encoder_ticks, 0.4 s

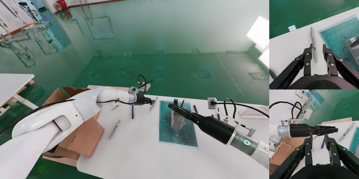R joints 56 -50 -39 58 -40 -53 32, 519 -38 233, 52 83 -21, 48 -49 -73, 31. L joints -83 65 67 -54 109 38 -90, 632 86 87, 53 -38 -76, -41 -90 16, 27. Camera 215 21 707, 61 26 -75, 25 -96 -12
2681,1480,1608,2705,1594,1449,2417,31,1099,2791,2815,1431,3291,2484,1027,27

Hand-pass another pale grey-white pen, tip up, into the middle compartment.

2681,1480,1608,2705,1594,1449,2417,32,1068,2846,2849,1477,3356,2502,1005,29
